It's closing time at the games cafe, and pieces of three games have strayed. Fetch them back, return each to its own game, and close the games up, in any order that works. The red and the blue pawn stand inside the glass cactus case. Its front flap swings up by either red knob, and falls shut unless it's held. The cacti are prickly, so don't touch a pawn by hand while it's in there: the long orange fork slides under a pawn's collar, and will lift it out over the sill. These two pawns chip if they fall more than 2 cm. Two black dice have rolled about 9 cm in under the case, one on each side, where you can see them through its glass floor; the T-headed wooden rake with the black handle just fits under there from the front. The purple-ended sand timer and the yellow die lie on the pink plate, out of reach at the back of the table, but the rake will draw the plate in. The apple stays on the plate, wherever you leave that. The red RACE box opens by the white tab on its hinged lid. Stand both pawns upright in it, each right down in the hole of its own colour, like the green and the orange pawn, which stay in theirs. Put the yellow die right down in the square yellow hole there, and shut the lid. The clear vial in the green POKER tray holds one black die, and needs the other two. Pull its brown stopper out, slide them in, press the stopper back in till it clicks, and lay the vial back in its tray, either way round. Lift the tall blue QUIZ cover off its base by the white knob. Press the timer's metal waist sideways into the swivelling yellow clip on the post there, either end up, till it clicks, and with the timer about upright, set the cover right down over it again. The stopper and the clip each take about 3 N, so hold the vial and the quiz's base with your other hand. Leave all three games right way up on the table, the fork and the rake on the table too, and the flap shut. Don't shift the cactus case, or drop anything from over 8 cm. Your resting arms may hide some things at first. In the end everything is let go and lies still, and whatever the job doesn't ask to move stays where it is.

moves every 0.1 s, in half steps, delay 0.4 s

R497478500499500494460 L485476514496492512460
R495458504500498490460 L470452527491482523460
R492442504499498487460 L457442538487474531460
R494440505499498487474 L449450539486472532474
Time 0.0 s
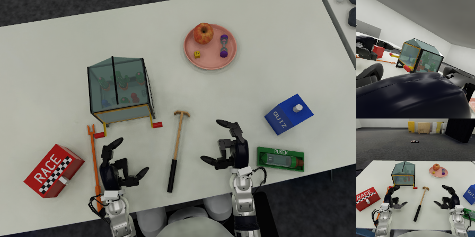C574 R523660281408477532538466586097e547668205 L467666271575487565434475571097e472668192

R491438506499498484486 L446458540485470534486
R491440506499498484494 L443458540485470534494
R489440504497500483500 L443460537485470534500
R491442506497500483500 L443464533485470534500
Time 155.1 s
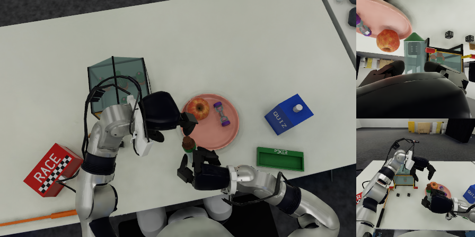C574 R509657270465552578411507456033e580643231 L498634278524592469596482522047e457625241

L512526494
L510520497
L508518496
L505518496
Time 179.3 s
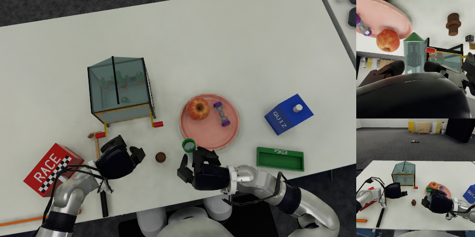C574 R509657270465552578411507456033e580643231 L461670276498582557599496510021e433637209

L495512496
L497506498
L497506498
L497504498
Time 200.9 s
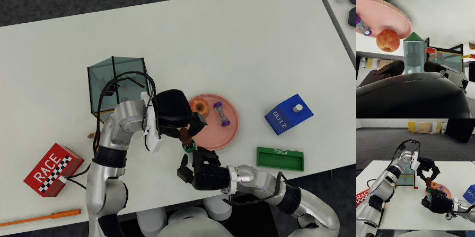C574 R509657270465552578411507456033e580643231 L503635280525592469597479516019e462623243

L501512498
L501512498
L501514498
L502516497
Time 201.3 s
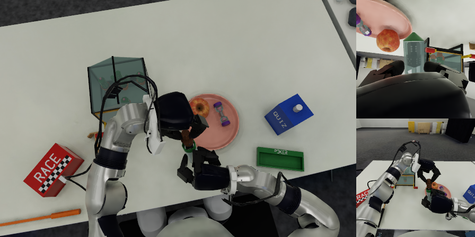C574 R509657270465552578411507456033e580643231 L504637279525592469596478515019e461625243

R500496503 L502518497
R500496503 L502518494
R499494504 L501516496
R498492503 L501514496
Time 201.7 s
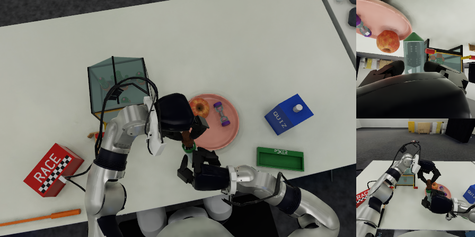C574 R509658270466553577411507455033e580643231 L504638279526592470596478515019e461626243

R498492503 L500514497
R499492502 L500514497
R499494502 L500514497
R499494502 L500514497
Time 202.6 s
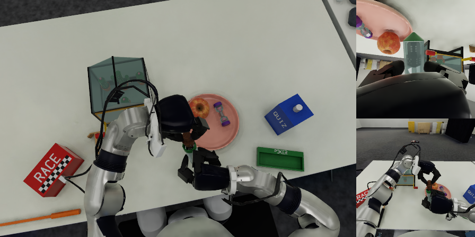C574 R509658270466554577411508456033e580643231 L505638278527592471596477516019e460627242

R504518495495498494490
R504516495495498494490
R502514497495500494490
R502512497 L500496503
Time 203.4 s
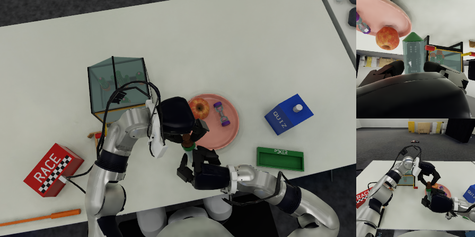C574 R509656270465552578411507455033e580643231 L505641278524592469597480516019e460628242

hold
hold
hold
hold
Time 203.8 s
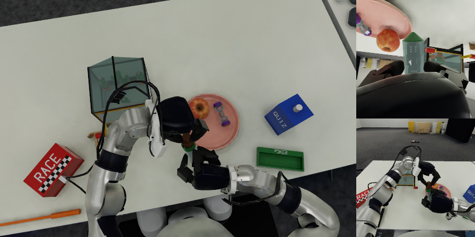C574 R509657270466553578411507456033e580643231 L505641278525592469597479516019e460628242

L501504498
L502510497
L504516495
L505518494
L505520494
L506520492
R497496500 L505516494
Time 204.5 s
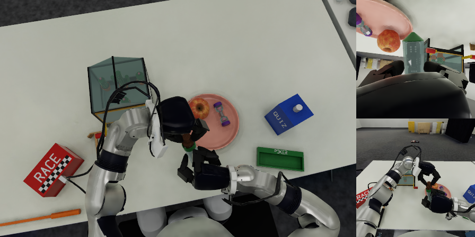C574 R509657270466553578411508456033e580643231 L505641278525592470596479516019e460628242

R497496500 L504510495
R499494502 L502510497
R499496502 L502510497
R497496500 L502510497
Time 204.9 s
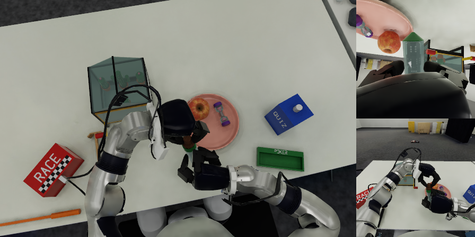C574 R509658270467554577411508456033e580643231 L505643277525592470596479516019e459630241

R499496502 L502508497
R497496500 L501508496
R497496500 L501508496
R497494500 L501506496
R499494502 L501504498
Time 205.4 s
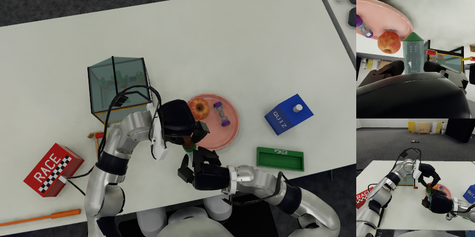C574 R510658270467554577411508456033e580643231 L505643277526592471596478516019e459630241

R499494502 L501504498
R499494502 L501504498
R499494502 L501504498
R499496502 L501504498
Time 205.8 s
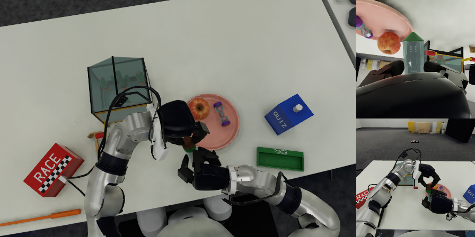C574 R510658270467554577411508456033e580643231 L505643277526592470596478516019e459630241

R499496502 L501504498
R499496502 L501504498
R499496502 L501504498
R499496502 L501504498
L501504498
L501504498
L501504498
L500504497499502502518
L500504497499502502518
L494476505499502502514
L487450515499502502509
R503508500 L483438510494494498507
R507522498495500494490 L479436502490486493506
R527530497484514498490 L479434495490482493506
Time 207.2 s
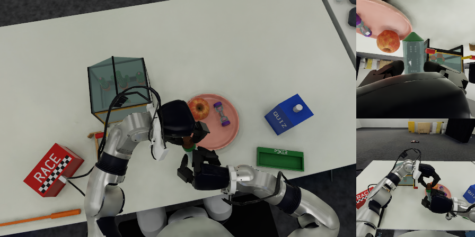C574 R509657270466553578411507456033e580643231 L505643277526592471596478516023e459630241

R544530498476526505490e523490469 L480430493490480493505
R546518499477532511490e525486466 L479420492489478492505
R536506499482528514490 L476414489489476492505
R530510497483524513490 L477414488487476491505
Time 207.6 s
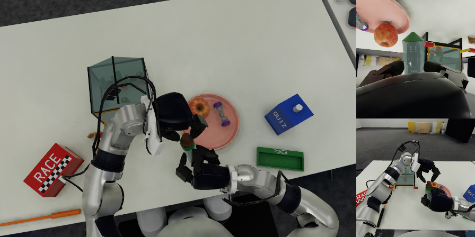C574 R509655270464550578411505456033e580643231 L503635278527591468596479520026e459625242

R536512499483526513490 L467420483486472492505
R540510500483528513490 L460422480484470491505
R534508501486524509490 L463438483487474491505
R533506499486524509490 L453454476487476491505
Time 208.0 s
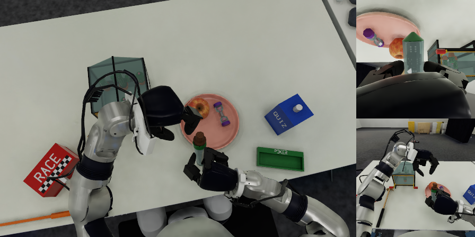C574 R515658270474558577404495471033e583642226 L499622277534588466591477534026e454620240

R536508499483524513490 L437466471487474491505
R534510498484522511490 L440472471489476492500
R533510499484524511490 L441490469489476492500
R536510499483526510490 L434502469487474491500
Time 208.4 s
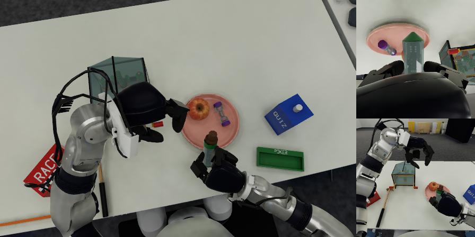C574 R521659270481563576402486487033e585641221 L493612274543583465583478550027e449616237

R532510497484522508490 L441504472489476492500
R534510498486524509490 L455520477489476492500
R538512496482526511490 L460540480489472492500
R532510497484522508490 L466536485492474494500
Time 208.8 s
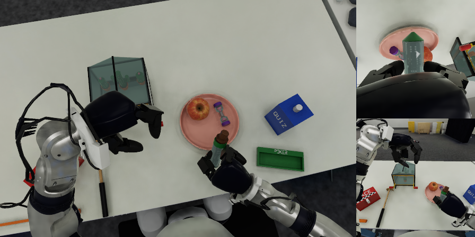C574 R527660270487568572402478503033e587640217 L482610269552578466574479564027e441616230

R534510498483524510490 L480530490496480495500
R540512497481528513490 L486532495498482493500
R548516496477534515490 L485542497495478494500
R550512497478534516490 L484542498495478496500
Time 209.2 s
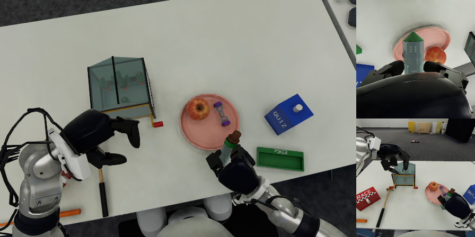C574 R533661270493574567406473520033e588639213 L474617265561572467562484577027e435621221

R545510496481530513490 L481552499494476495500
R540510497482526511490 L480562497492472494500
R532510497483524510490 L480562497494472495500
R532512497483522510490 L481560499494472495500
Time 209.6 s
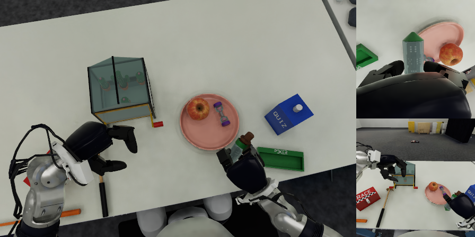C574 R540663270497580559414468540033e588638210 L472626264566568470552486584027e432626215

R534512495483522510490 L480562500492472497500e502532467
R532512494483522510490e499502482 L477564501492472497500e503532470
R534510495484522508490e499504482 L475564504496472499500
R534510495484522508490 L473566503493472500500
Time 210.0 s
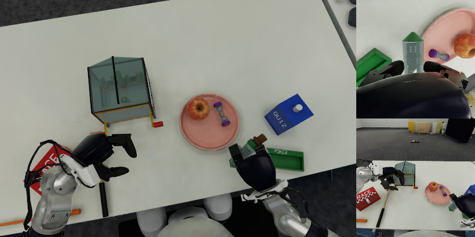C574 R547664271500586551426466557033e589637208 L470639262573563475539491592027e431631208

R532512494484522508490 L476566502493472500500
R538514496482526511490 L482540501496482502500
R544514495479530515490 L485516504499490504500
R548514496477534515490 L486500505502496504500
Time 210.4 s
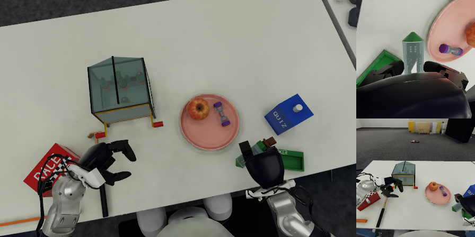C574 R552665271501590544437466570033e589637205 L468652261580558482524497597027e432637202

R552516496475536514490 L488498503
R554516495475536514490 L489498502
R552514496477536515490 L489498502
R552514496477536515490 L490498503
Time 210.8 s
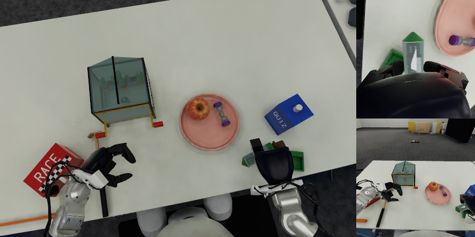C574 R559666271499594534453469583033e588638204 L467659261582556487516500599027e432640200

R552516496477536515490 L493498502
R552516496478534513490 L497498500
R548516496479530512490
R537512497484522508490
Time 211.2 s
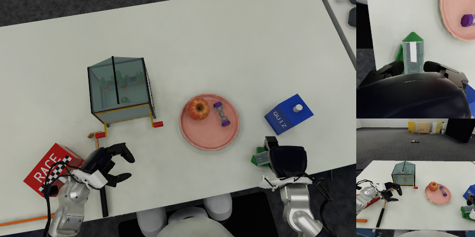C574 R567668270495598521476478595033e588638204 L466659261582557488515500599027e432640200

R527516497488518506490
R521518498490514503490
R518522496492512501490
R516522495490510500490
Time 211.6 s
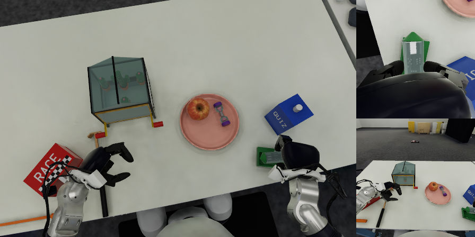C574 R574670270489599511497488599033e588639205 L465659262581557489514499599027e432640200

R515520493492508501490
R515520496492508501490
R514518495492508501490
R511512496493504500490
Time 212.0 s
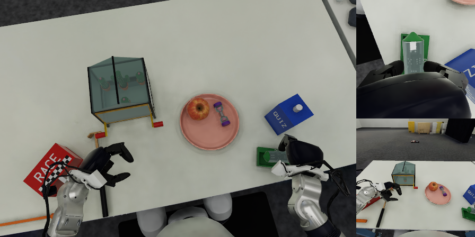C574 R577673271485599508506493600033e588640206 L465659262581557488514500599027e432640200

R509508494495502496490
R506506495
R505504496
R507502498
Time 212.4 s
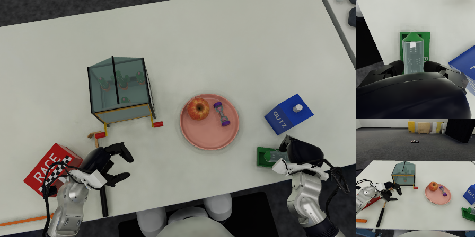C574 R579675271483598506511496599033e587641207 L465659262581557488514500599027e432640200

R506502499
R506502499
R504502498
hold
